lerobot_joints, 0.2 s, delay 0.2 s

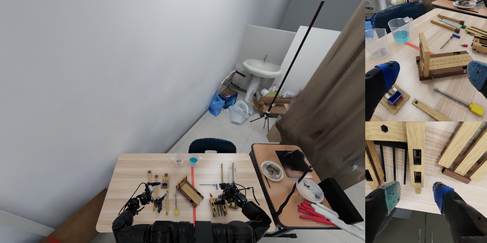R joints 33 47 -55 82 60 -12 -76, 249 -215 74, -7 0 -100, 26 -97 -1, 37. L joints -14 -68 52 67 -29 -40 -53, 285 211 193, 56 -81 -16, -82 -57 0, 79. Camera -109 75 1221, 70 2 -71, 3 -100 1
{"right_j1.pos": 33.1, "right_j2.pos": 47.0, "right_j3.pos": -54.9, "right_j4.pos": 81.6, "right_j5.pos": 60.3, "right_j6.pos": -12.3, "right_j7.pos": -76.2, "right_grip.pos": 40, "left_j1.pos": -14.4, "left_j2.pos": -68.0, "left_j3.pos": 52.3, "left_j4.pos": 67.5, "left_j5.pos": -28.7, "left_j6.pos": -39.9, "left_j7.pos": -52.6, "left_grip.pos": 85}

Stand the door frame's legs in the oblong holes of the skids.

{"right_j1.pos": 35.1, "right_j2.pos": 40.6, "right_j3.pos": -57.5, "right_j4.pos": 71.5, "right_j5.pos": 58.6, "right_j6.pos": -11.4, "right_j7.pos": -76.6, "right_grip.pos": 41, "left_j1.pos": -18.2, "left_j2.pos": -69.8, "left_j3.pos": 59.1, "left_j4.pos": 67.1, "left_j5.pos": -30.7, "left_j6.pos": -38.7, "left_j7.pos": -52.4, "left_grip.pos": 86}
